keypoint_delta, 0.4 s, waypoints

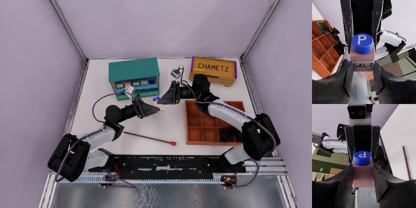R 2 677 396, -100 4 1, 4 90 44, 38. L -13 693 365, 93 -20 32, -4 -90 -43, 38. Camera 954, -2 87 49, 100 2 0

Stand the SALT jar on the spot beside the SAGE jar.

R500499500499490495501513505 L500500500501533516498465483
